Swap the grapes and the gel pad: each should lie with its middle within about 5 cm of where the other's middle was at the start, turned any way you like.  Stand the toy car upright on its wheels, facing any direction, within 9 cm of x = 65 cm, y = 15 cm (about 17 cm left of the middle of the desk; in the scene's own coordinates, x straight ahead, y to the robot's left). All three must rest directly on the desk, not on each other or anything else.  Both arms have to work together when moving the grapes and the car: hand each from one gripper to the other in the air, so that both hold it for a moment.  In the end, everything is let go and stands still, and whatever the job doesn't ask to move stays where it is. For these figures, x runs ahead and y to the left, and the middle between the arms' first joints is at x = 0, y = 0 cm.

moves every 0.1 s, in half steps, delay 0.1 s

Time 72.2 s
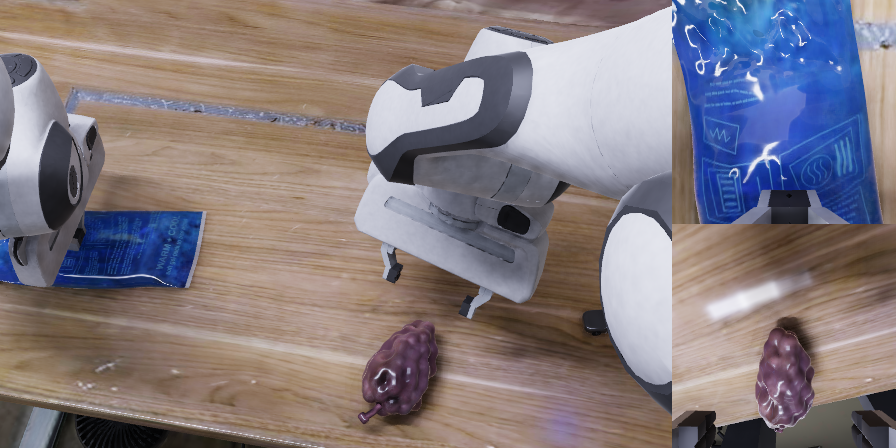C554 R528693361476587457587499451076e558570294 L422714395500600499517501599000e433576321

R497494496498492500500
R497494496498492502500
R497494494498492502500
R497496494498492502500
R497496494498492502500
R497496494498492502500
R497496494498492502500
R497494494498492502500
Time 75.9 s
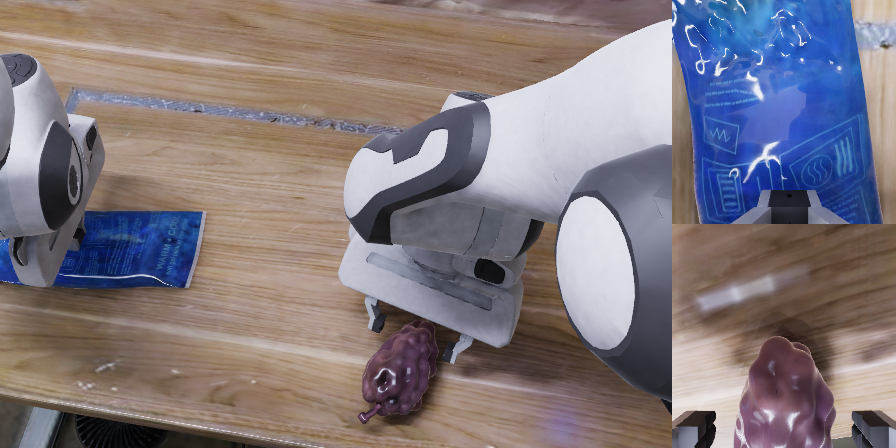C554 R525710355479586453590498457076e556577302 L422714395500600499517501599000e433576321

R494524487504504501500
R494520487504504501500
R495514491506504501500
R495510493507504503500
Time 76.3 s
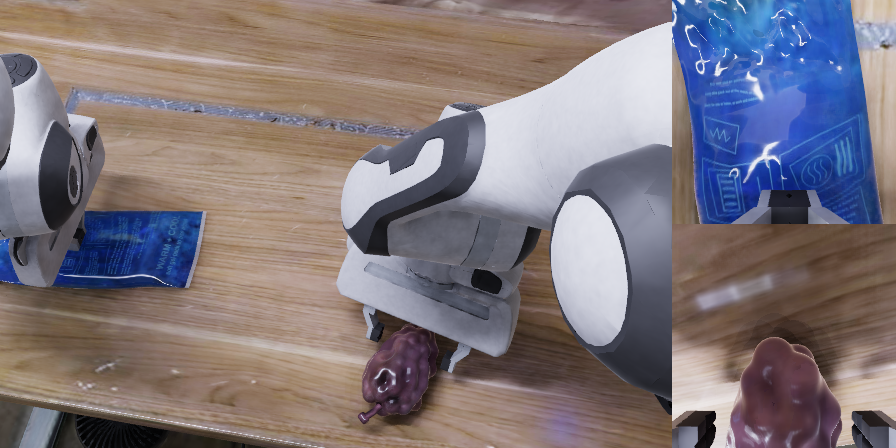C554 R524713354480586452590497457076e556578303 L422714395500600499517501599000e433576321

R495506495507504503500
R497504494505504503500
R497504494504504501500
R497504494504504501500
R497504494504504501500
R497504494504504501500
R497504494504504501500
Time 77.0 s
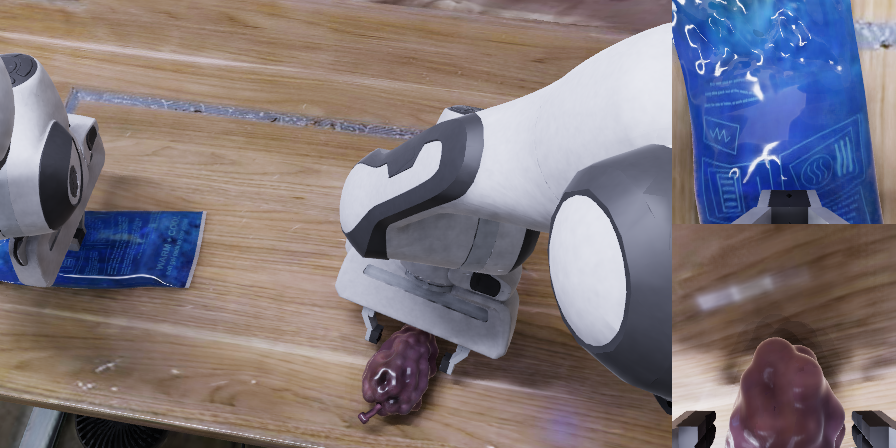C554 R524713354480586453590498457076e555578303 L422714395500600499517501599000e433576321

R497504494504504501500
R497500496
R498498498
R498496500
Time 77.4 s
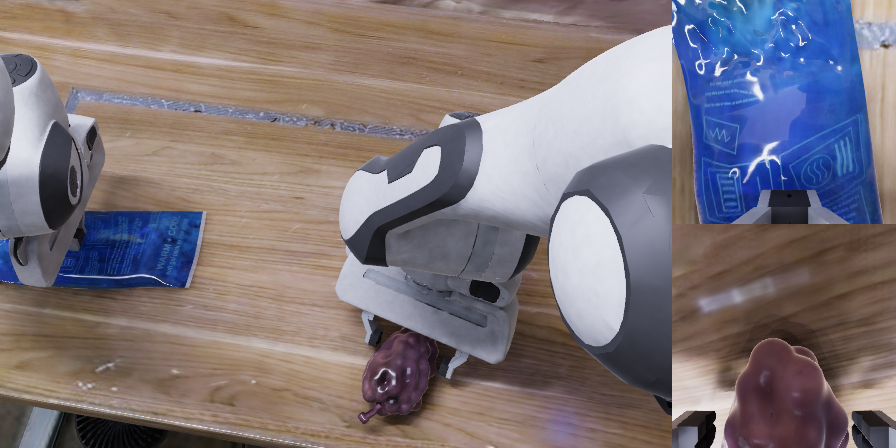C554 R524714353479586454590498456076e555578303 L422714395500600499517501599000e433576321

R498494500
R498494498
R498494498
R498494498
R498494500
R498494500
R500494500
R500494498
R500494498
R500494498
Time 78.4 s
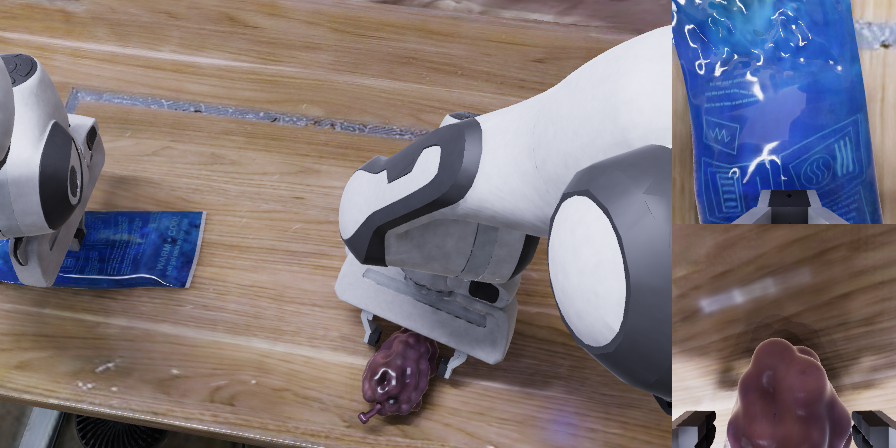C554 R524714353479587455590499456076e555578303 L422714395500600499517501599000e433576321

R500494498
R500494498
R502494498500500502460
R502496500500500500460
R502498500500500500460
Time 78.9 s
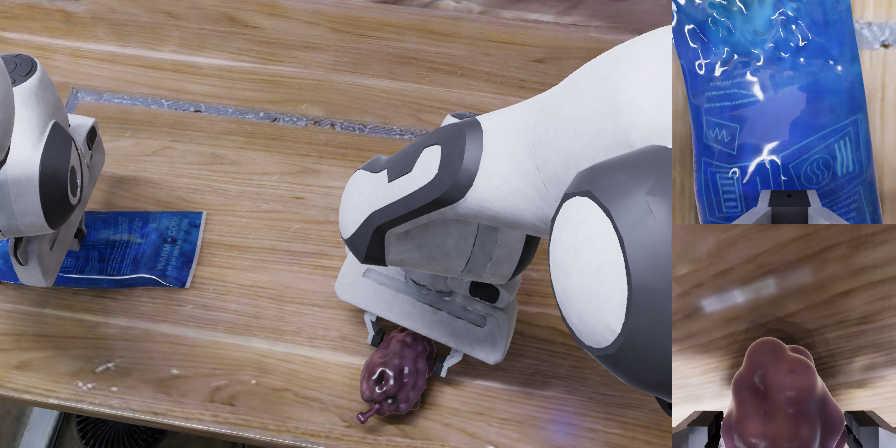C554 R524714353478587455590499456067e555578302 L422714395500600499517501599000e433576321

R502498500500500500460
R502500500500500500460
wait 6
R502474500
R502448500
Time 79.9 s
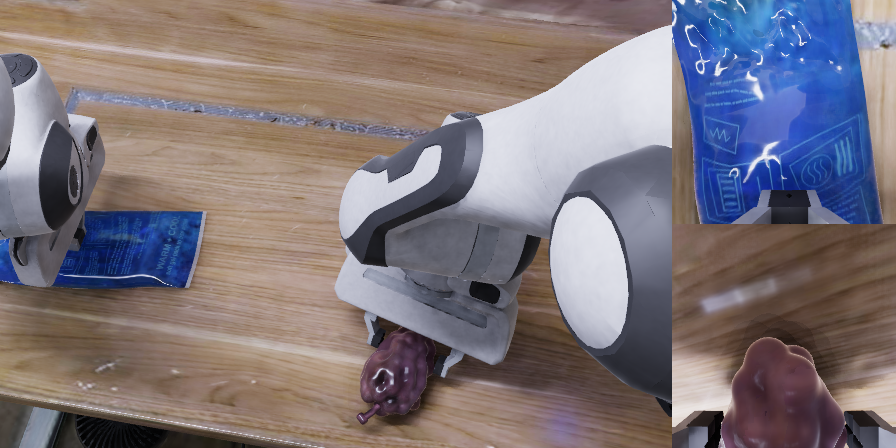C554 R524714353478587455590499456067e555577302 L422714395500600499517501599000e433576321

R520412499500514500490
R538384497498528500490
R568390494496546501490
R592406491496560499490
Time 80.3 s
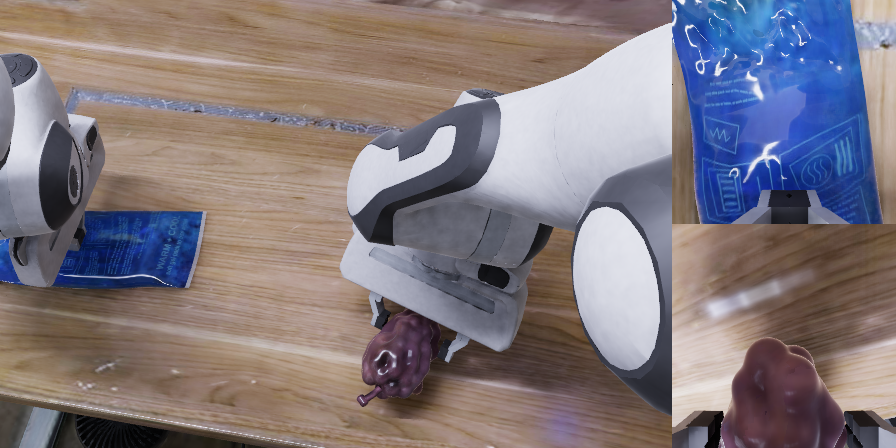C554 R525704355474587458586502450067e557572296 L422714395500600499517501599000e433576321

R603432487494568499490
R605450483492572499490
R601458486492572499490
R595462488493572497490
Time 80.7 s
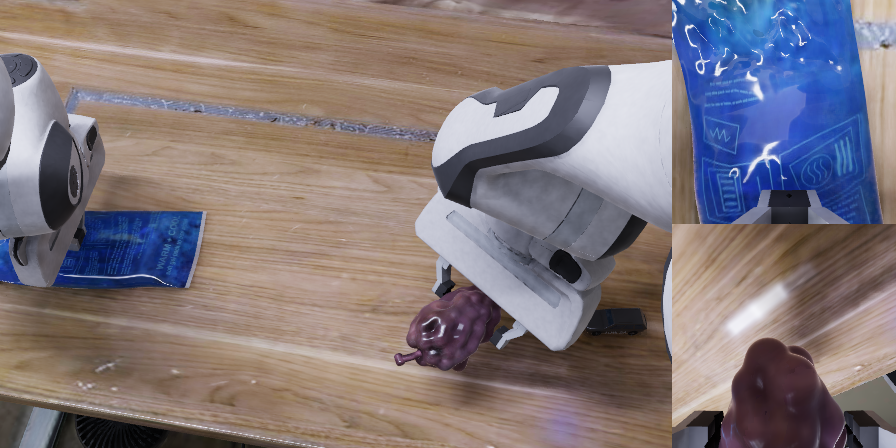C554 R540693355461587469566502424067e562564286 L422714395500600499517501599000e433576321

R592462493495572497490
R592460495495574497490
R592460495496574499490
R592458497496574499490
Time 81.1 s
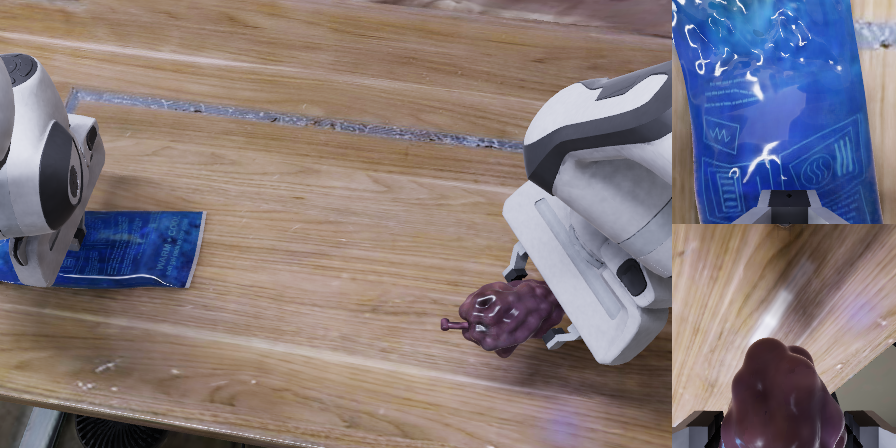C554 R555688355452586484534501406067e566560279 L422714395500600499517501599000e433576321

R589460498496570499490
R584462496496566499490
R568468496496556499490
R552474497496546501490
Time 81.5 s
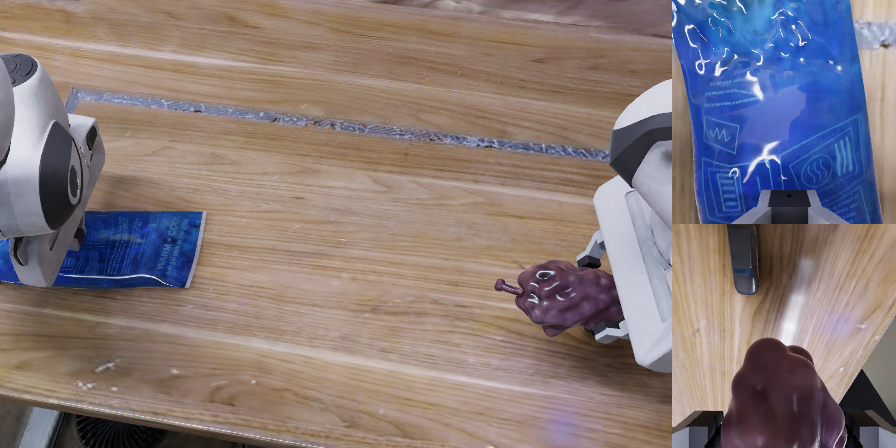C554 R570683355450587501501501400067e568557272 L422714395500600499517501599000e433576321

R528484498496530501490
R512490500496518501490
R502496502496510501490
R498498502496506499490
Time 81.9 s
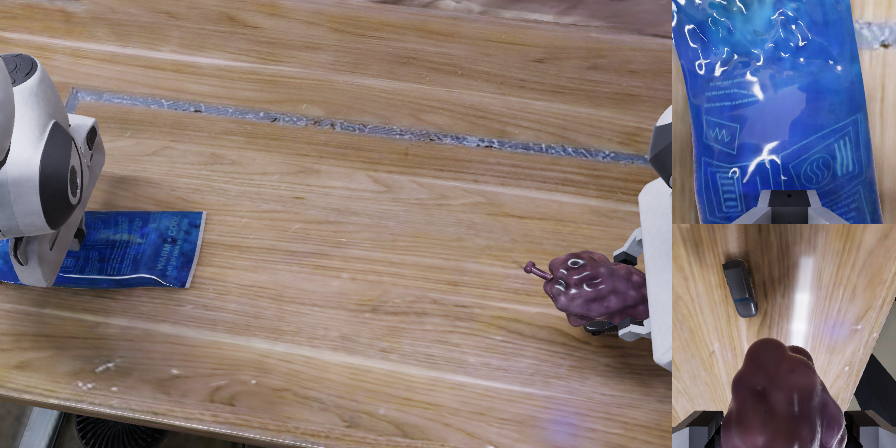C554 R575680354450586507487501401067e569556268 L422714395500600499517501599000e433576321

R498500502496506499490
R498498502496506499490
R498498502496504501490
R499498504
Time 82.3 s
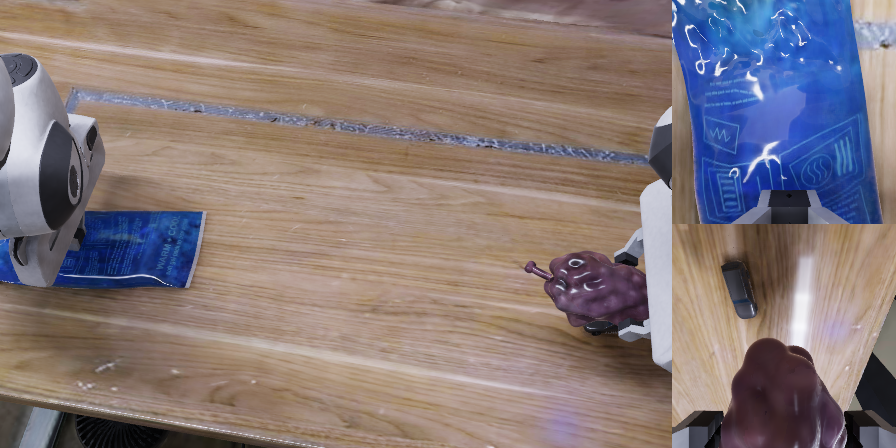C554 R575680354450586508486501401067e569556268 L422714395500600499517501599000e433576321

R499498504
R499498504
R499498504
R499498504
R499498504
R499498504
R499498504
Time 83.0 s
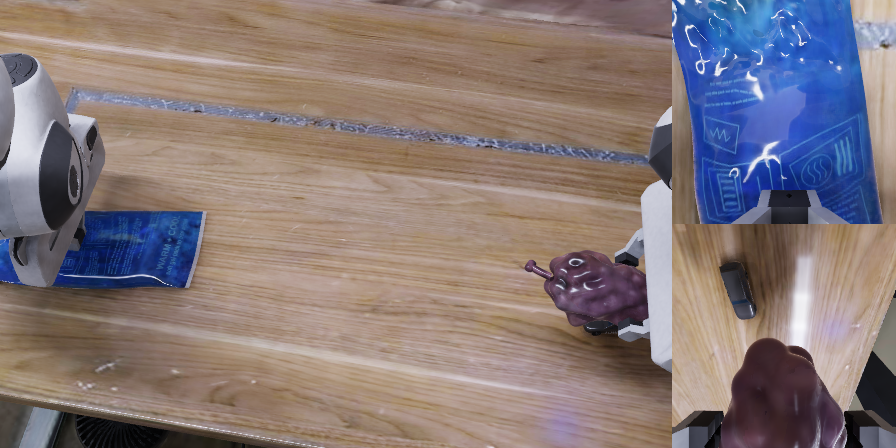C554 R575680354450586508485500401067e569556268 L422714395500600499517501599000e433576321

R499498504
R498498502
hold
hold
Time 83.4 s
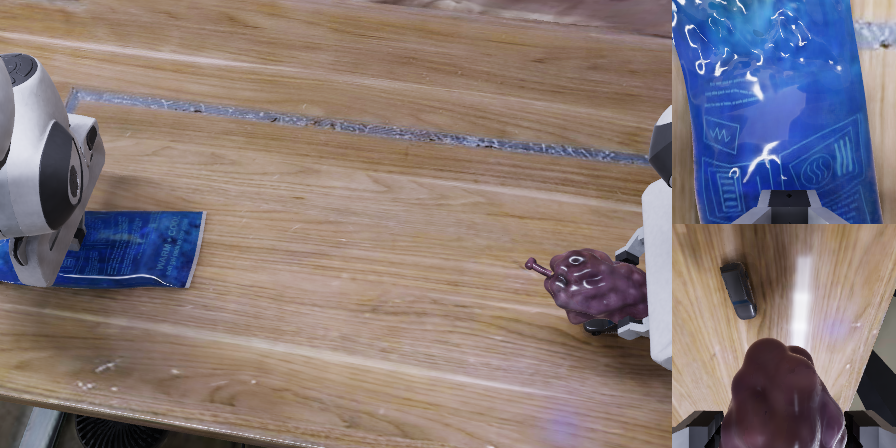C554 R575680355450586508484500401067e569556268 L422714395500600499517501599000e433576321

hold
L525502488
L551506477
L578508465
L593512457
L583512460
L581512460
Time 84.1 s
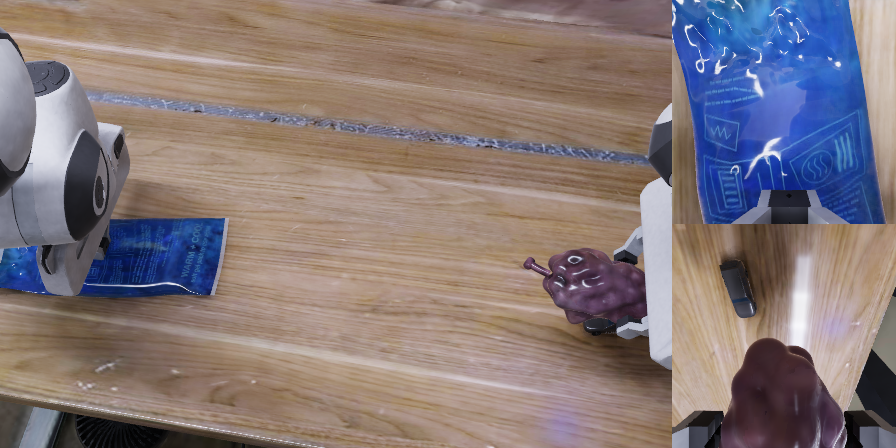C554 R575680355450586507485500401067e569556268 L432714391500600498517502599000e437574320

L579512460
L568512464
L573512461
L579512460
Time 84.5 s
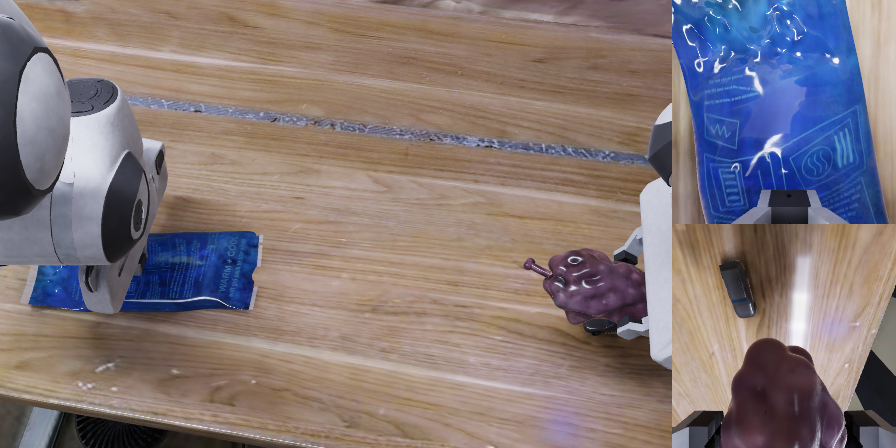C554 R575680355450586507485499401067e569556268 L444715385500600498517502598000e443573318

L572510466
L576510463
L580510462
L570510466
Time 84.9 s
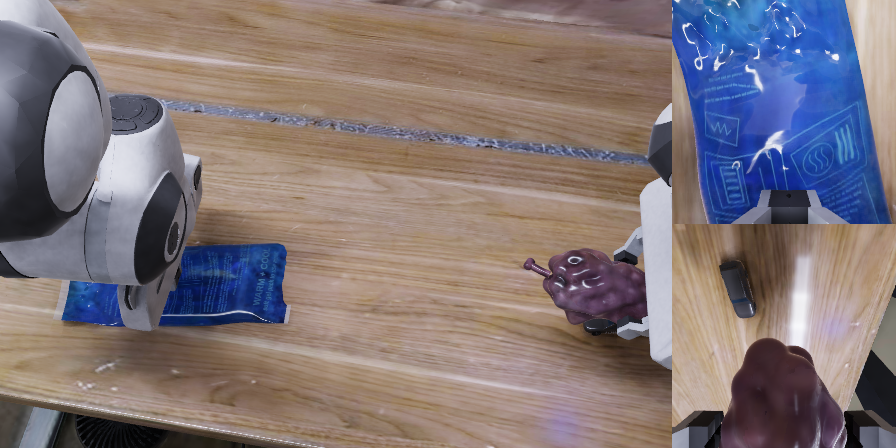C554 R575680355450586507485499401067e569556268 L455715380499600498517502598000e448572316

L576510463
L580512462
L572512466
L578514463
